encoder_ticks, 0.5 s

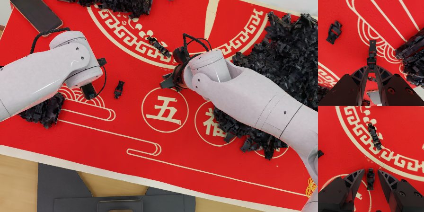R joints -32 -41 1 -91 94 42 -27, 468 -167 20, 35 16 -92, 43 -90 1, 37. L joints 34 -60 -11 -88 46 -4 -80, 460 119 39, 24 11 -96, -45 89 -1, 20. Camera 148 -4 846, 27 -13 -96, -2 -99 13
1683,1582,2065,1014,3112,2529,1743,37,2433,1368,1924,1050,2567,1998,1142,20

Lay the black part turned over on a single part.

1704,1576,2023,1024,3120,2505,1751,38,2431,1380,2001,962,2565,2091,1141,9
